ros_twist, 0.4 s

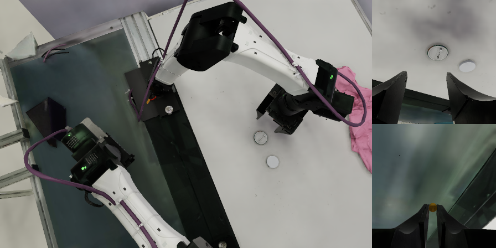R -173 104 93, -4 24 -97, 91 40 6, 10. L 259 60 87, 3 5 -100, 50 -86 -3, 59. Camera -28 -3 814, 8 19 -98, 93 -37 0

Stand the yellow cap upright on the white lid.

right_twist: {linear: {x: 0.102, y: -0.047, z: 0.023}, angular: {x: -0.10, y: -0.05, z: -0.08}}
right_gripper: {position: 0.000}
left_twist: {linear: {x: 0.005, y: 0.082, z: 0.015}, angular: {x: -0.01, y: 0.02, z: -0.12}}
left_gripper: {position: 0.060}
